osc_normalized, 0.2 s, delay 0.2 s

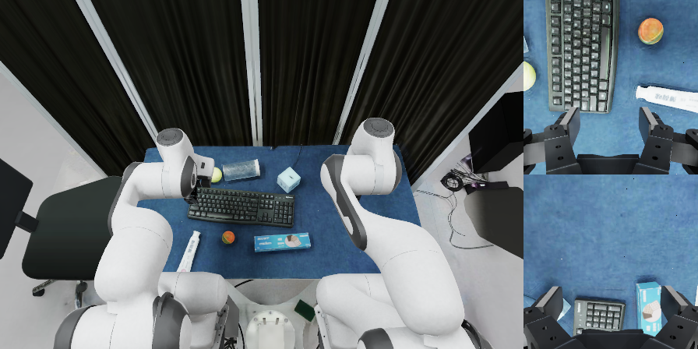R 337 -250 317, 4 -1 -100, -100 -1 -4, 85. L 343 261 258, 1 -1 -100, -100 4 -1, 52. Camera -135 5 1228, 49 3 -87, 1 -100 -2

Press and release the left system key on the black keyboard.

[0.000, 0.000, 0.000, 0.000, 0.000, 0.000, -1.00, 0.024, 0.046, -0.139, -0.001, 0.003, -0.012, 1.00]
